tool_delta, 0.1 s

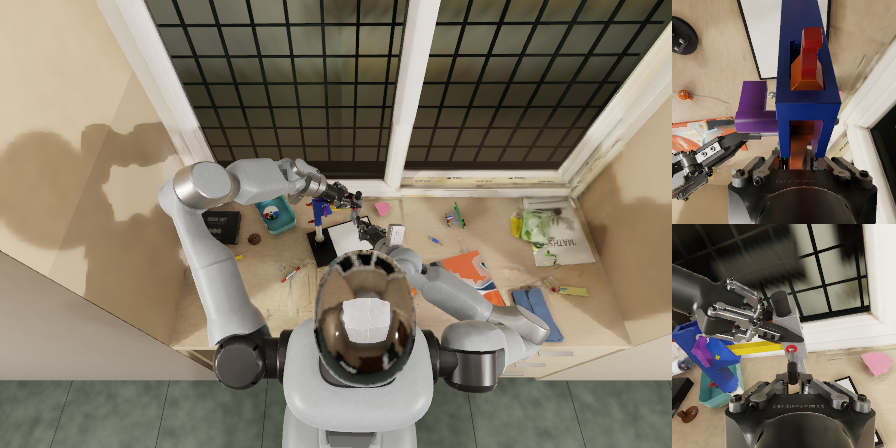R 58 1088 646, -35 51 78, 92 34 19, 12. L 56 1074 708, 69 71 14, -20 0 98, 25. Camera 1309, -2 86 50, 100 2 0

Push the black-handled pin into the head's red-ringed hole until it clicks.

R501501499501500500488 L500500500500500500475
